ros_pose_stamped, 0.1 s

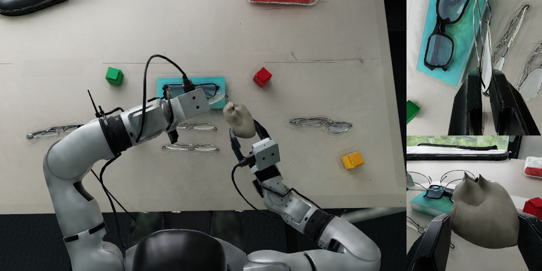R 288 -115 113, 88 45 -14, 45 -89 -1, 51. L 321 29 103, 31 -22 -93, -89 -40 -20, 7. Camera 128 -21 861, 18 -1 -98, 3 -100 1
right_pose: {position: {x: 0.2880, y: -0.1147, z: 0.1132}, orientation: {x: -0.735, y: -0.172, z: -0.637, w: 0.156}}
right_gripper: {position: 0.0509}
left_pose: {position: {x: 0.3210, y: 0.0291, z: 0.1027}, orientation: {x: 0.814, y: -0.548, z: 0.192, w: 0.006}}
left_gripper: {position: 0.0069}

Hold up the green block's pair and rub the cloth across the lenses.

right_pose: {position: {x: 0.2855, y: -0.1011, z: 0.1095}, orientation: {x: -0.738, y: -0.176, z: -0.632, w: 0.157}}
right_gripper: {position: 0.0358}
left_pose: {position: {x: 0.3232, y: 0.0274, z: 0.1068}, orientation: {x: 0.814, y: -0.546, z: 0.198, w: 0.005}}
left_gripper: {position: 0.0000}
